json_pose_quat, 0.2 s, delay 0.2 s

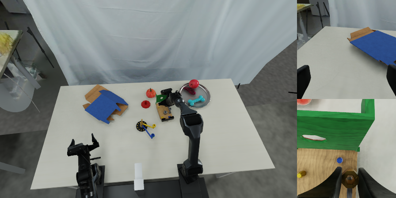R 480 -199 50, 35 7 -93, 24 -97 1, 20. L 170 334 170, 92 30 -25, 31 -95 -2, 100. Camera -149 -11 1054, 56 -4 -83, -3 -100 3
{"right": {"position": [0.480, -0.199, 0.050], "rotation": [0.015, -0.976, -0.118, -0.183], "gripper": 0.020}, "left": {"position": [0.170, 0.334, 0.170], "rotation": [0.104, -0.783, -0.117, -0.602], "gripper": 0.100}}

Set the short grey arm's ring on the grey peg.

{"right": {"position": [0.477, -0.201, 0.040], "rotation": [0.015, -0.977, -0.119, -0.175], "gripper": 0.018}, "left": {"position": [0.170, 0.334, 0.171]}}
